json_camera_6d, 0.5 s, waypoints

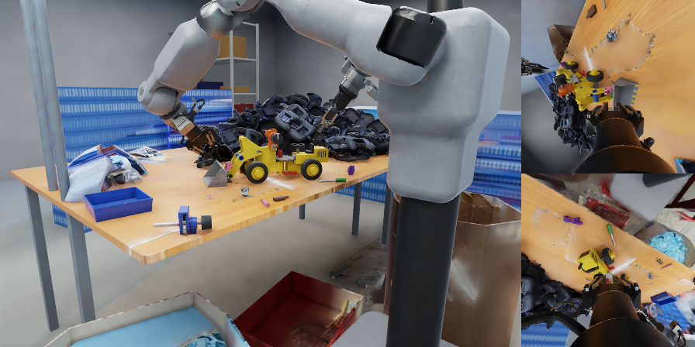R 186 -126 1151, -52 76 38, -28 27 -92, 18. L -150 -57 1120, 41 51 75, -74 67 -4, 21. Camera 295, 0 -97 -23
{"right": {"position": [0.186, -0.126, 1.151], "rotation": [0.806, 0.588, -0.068, -0.277, 0.273, -0.921], "gripper": 0.018}, "left": {"position": [-0.150, -0.057, 1.120], "rotation": [0.526, 0.543, -0.655, -0.743, 0.667, -0.044], "gripper": 0.021}}

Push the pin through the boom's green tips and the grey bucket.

{"right": {"position": [0.255, -0.019, 1.150], "rotation": [0.888, 0.440, 0.135, 0.033, 0.232, -0.972], "gripper": 0.019}, "left": {"position": [-0.151, -0.056, 1.120], "rotation": [0.525, 0.542, -0.657, -0.744, 0.666, -0.045], "gripper": 0.022}}
